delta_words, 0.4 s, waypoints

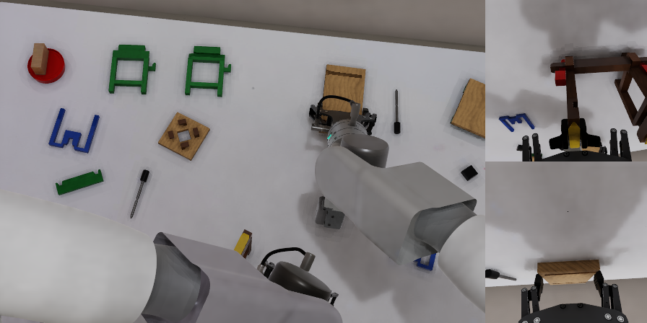R 162 975 435, 10 76 64, -99 1 14, 66. L 76 888 146, 15 94 30, -90 0 44, 12. Camera 993, 0 94 34, 100 0 0

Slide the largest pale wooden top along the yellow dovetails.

R right 18 up 32 near 39 tipnear 1 cw 1 tipleft 16 close 40 L right 5 up 13 away 41 cw 23 close 12
